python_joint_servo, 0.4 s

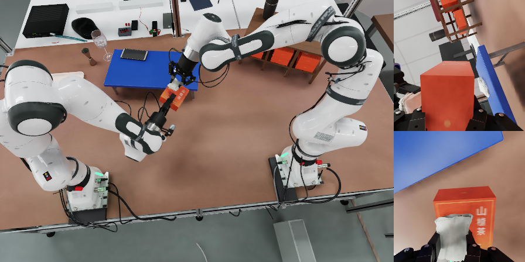R joints -15 26 73 -116 -3 144 87, 348 40 281, -12 47 -87, -56 -76 -33, 37. L joints -60 12 -13 -155 140 99 -60, 316 67 210, 84 -54 -2, 17 29 -94, 50. Camera -320 -10 1136, 43 -3 -90, -10 -99 -2
right.servo_j([-0.265, 0.458, 1.270, -2.032, -0.059, 2.518, 1.517])
right.gripper.move(0.037)
left.servo_j([-1.043, 0.209, -0.233, -2.707, 2.442, 1.732, -1.048])
left.gripper.move(0.050)

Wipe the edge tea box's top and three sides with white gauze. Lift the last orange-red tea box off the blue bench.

right.servo_j([-0.167, 0.516, 1.187, -1.980, -0.080, 2.574, 1.490])
right.gripper.move(0.000)
left.servo_j([-1.034, 0.189, -0.230, -2.704, 2.473, 1.757, -1.035])
left.gripper.move(0.011)
